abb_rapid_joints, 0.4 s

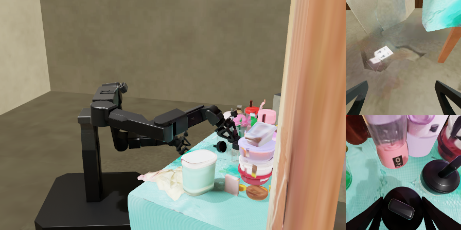R joints -87 32 81 -70 -69 -68 58, 781 -334 98, 64 -40 -66, -53 -85 0, 56. L joints 6 -8 -1 87 -1 0 -34, 616 261 -244, 86 8 -50, 0 -99 -15, 99. Torso joints 240. Base. Camera 396 -2004 832, 4 94 -34, 100 -5 0
T_ROB_R: MoveAbsJ [-87.0,32.1,80.7,-69.6,-69.5,-68.2,57.9], vmax, fine, tool0;
T_ROB_R: g_MoveTo 56.1;
T_ROB_L: MoveAbsJ [6.4,-8.0,-0.8,86.8,-0.6,-0.2,-33.5], vmax, fine, tool0;
T_ROB_L: g_MoveTo 99.4;
Set_torso [240.0];
Set_base [0.0,0.0,0.0];

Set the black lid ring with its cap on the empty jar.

T_ROB_R: MoveAbsJ [-86.2,32.0,80.7,-69.6,-70.1,-68.1,58.4], vmax, fine, tool0;
T_ROB_R: g_MoveTo 72.6;
